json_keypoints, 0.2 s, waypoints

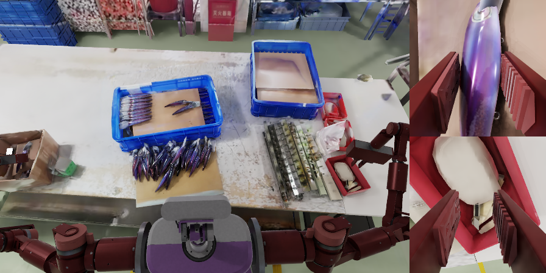R 412 -769 122, 0 -1 -100, -33 -94 1, 24. L 542 944 95, 57 7 -82, 10 -99 -2, 27. Camera -144 -26 1221, 57 0 -82, -3 -100 -2
{"right": {"points": [412.1, -768.4, 242.0, 419.1, -748.6, 121.8, 404.8, -790.1, 122.2]}, "left": {"points": [474.4, 935.2, 193.3, 544.9, 920.2, 94.5, 540.0, 967.4, 95.2]}}

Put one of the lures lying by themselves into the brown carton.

{"right": {"points": [412.5, -768.7, 242.2, 419.3, -748.7, 122.1, 405.0, -790.0, 122.3]}, "left": {"points": [470.0, 935.8, 166.6, 538.5, 934.6, 67.5, 536.2, 954.4, 67.7]}}
